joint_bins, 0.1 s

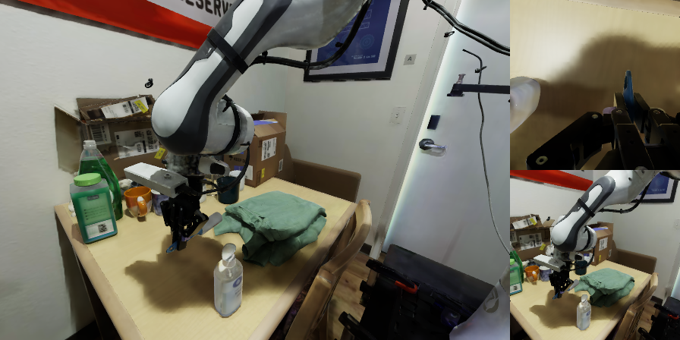R joints 10 26 10 -119 13 146 87, 554 228 109, -3 21 -98, 99 17 0, 10. Camera 189 407 424, 61 -72 -33, -75 -66 5

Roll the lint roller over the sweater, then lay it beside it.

129 134 128 129 128 134 128 0
